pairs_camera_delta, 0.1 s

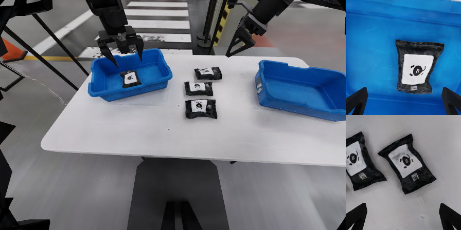R 216 -247 354, -31 33 89, 46 -77 44, 84. L -170 -208 372, 1 50 87, -90 38 -21, 87. Base. Camera 331, 0 -50 -87

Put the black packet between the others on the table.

R: position x=+2 y=+2 z=+0 rotation rx=+0.0 ry=+0.1 rz=+0.3 grip=+1 | L: position x=-9 y=-1 z=+4 rotation rx=-0.3 ry=+0.4 rz=+1.7 grip=+1
